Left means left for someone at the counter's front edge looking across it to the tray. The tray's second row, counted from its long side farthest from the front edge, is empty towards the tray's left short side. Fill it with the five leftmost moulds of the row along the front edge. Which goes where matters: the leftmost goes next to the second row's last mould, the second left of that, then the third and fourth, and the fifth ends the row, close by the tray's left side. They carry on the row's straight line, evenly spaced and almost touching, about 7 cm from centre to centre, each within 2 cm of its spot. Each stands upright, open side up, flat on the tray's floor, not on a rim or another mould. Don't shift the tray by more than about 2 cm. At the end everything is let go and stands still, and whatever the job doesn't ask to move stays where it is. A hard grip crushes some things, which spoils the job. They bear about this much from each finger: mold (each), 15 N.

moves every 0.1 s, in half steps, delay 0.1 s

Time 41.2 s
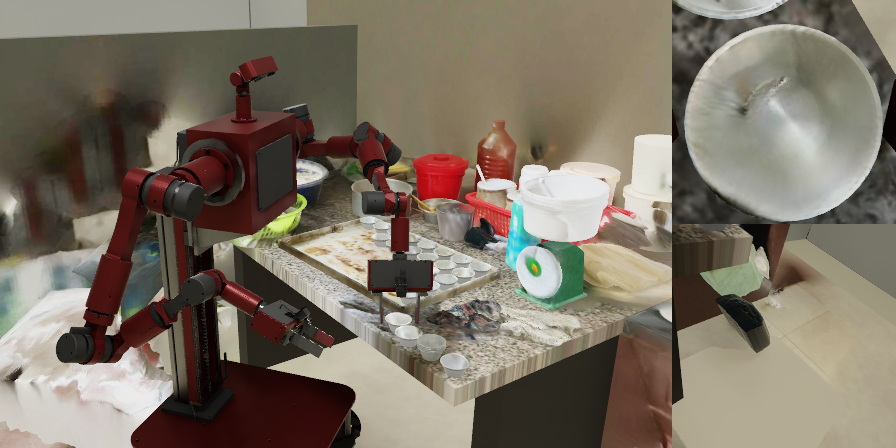C520 R493687564586536465475469408092e362702588 L538700616499593464400499500079e523605714

L500500500500500500495
L500500500500500500495
L500500500500500500495
L500500500500500500495
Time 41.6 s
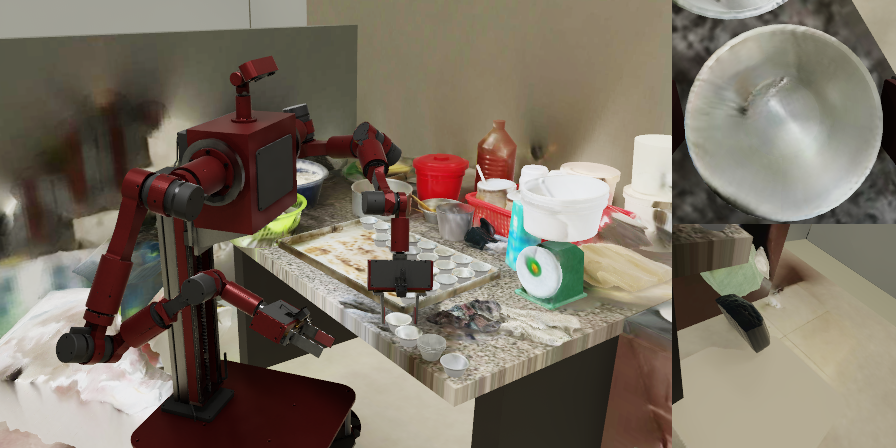C520 R493687564586536465475469408092e362702588 L538700616499593464400499500073e523605714

L500500500500500500495
L500500500500500500495
L500500500500500500495
hold
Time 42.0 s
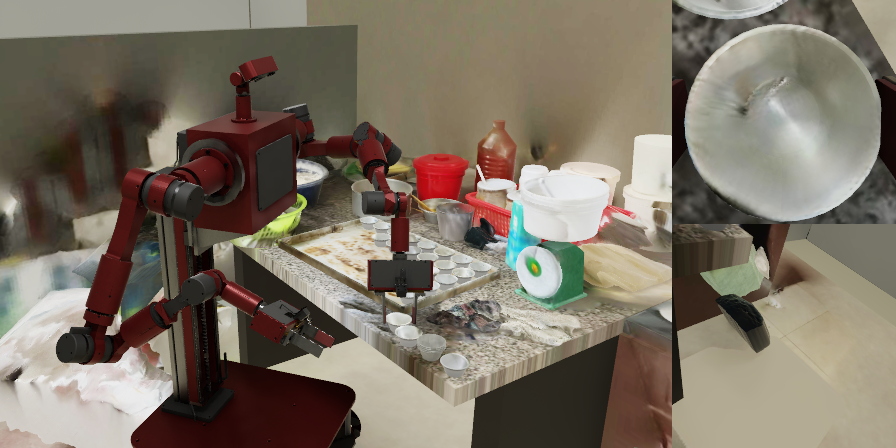C520 R493687564586536465475469408092e362702588 L538700616499593464400499500066e523605714

hold
hold
L500500500500500500495
L500500500500500500495
hold
